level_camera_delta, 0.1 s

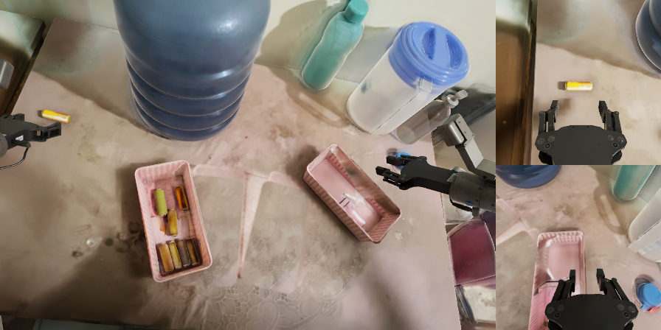R 430 572 286, -47 71 53, 74 -1 67, 34. L -303 646 348, 11 71 70, 99 1 -16, 66. Camera 706, 19 89 41, 98 -21 0

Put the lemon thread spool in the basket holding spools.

R500500500500500500501 L502509508500500499506
